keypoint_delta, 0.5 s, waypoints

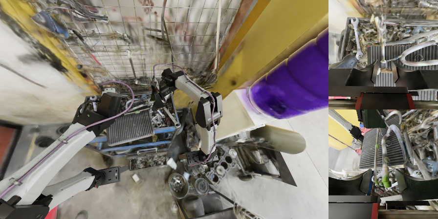R -29 572 296, -83 35 -43, -24 48 84, 76. L -233 563 243, -24 70 67, 96 8 25, 43. Camera 731, 8 90 42, 100 -8 0

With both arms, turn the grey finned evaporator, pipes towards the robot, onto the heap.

R491500490500505505498490502 L500500500496499499504500501
